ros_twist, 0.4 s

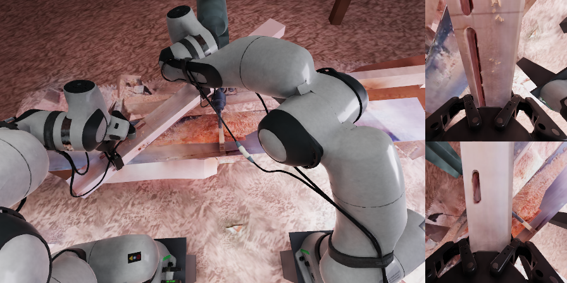R 616 102 161, 0 -1 -100, -75 -66 1, 83. L 336 417 157, -17 19 -97, -75 -66 0, 78. Camera 3 -1 910, 45 6 -89, -4 -100 -9

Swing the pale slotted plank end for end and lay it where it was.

right_twist: {linear: {x: -0.055, y: 0.056, z: -0.012}, angular: {x: -0.01, y: -0.01, z: -0.25}}
right_gripper: {position: 0.055}
left_twist: {linear: {x: 0.031, y: 0.116, z: -0.012}, angular: {x: 0.00, y: -0.02, z: -0.25}}
left_gripper: {position: 0.055}
